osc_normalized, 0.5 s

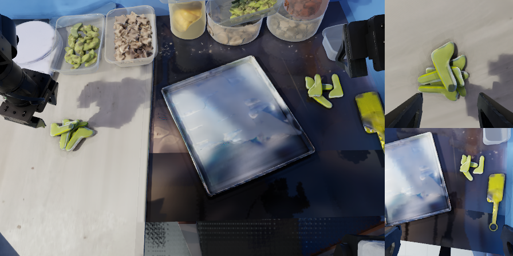R 271 -291 302, 46 2 -89, -1 -100 -3, 90. L 402 281 93, 11 -2 -99, 89 -44 10, 50. Camera -3 -3 688, 47 -3 -88, -15 -99 -5

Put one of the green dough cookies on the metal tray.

[0.000, 0.000, 0.000, 0.000, 0.000, 0.000, -1.00, 0.033, -0.002, -0.078, -0.012, 0.068, 0.159, -0.11]
